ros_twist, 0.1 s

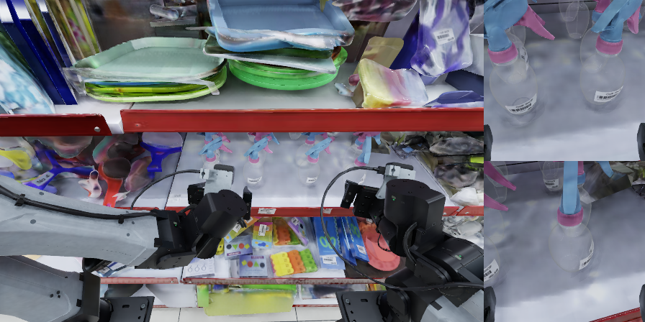R 236 -313 121, 90 -22 -38, -24 -97 -2, 98. L 248 45 116, 92 -17 -35, -18 -98 0, 98. Camera -78 11 546, 70 -1 -71, -2 -100 0

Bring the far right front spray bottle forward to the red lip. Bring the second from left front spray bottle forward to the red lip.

right_twist: {linear: {x: 0.047, y: 0.001, z: -0.016}, angular: {x: 0.04, y: -0.02, z: 0.01}}
right_gripper: {position: 0.098}
left_twist: {linear: {x: 0.045, y: -0.065, z: -0.029}, angular: {x: -0.03, y: 0.02, z: 0.01}}
left_gripper: {position: 0.098}
